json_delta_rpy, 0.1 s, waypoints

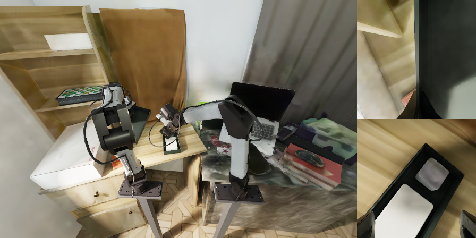R 302 119 127, 57 33 -76, 72 -64 26, 79. L 272 359 212, 34 17 -92, -12 -97 -22, 2. Camera -323 7 652, 82 7 -57, 6 -100 -3

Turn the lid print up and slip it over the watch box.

{"right": {"position": {"x": -0.1, "y": 2.0, "z": 34.0}, "rotation": {"roll": -2.2, "pitch": -17.8, "yaw": 15.6}}, "left": {"position": {"x": 2.8, "y": -4.7, "z": 16.0}, "rotation": {"roll": 0.7, "pitch": -2.8, "yaw": -1.6}, "grip": 0.00}}
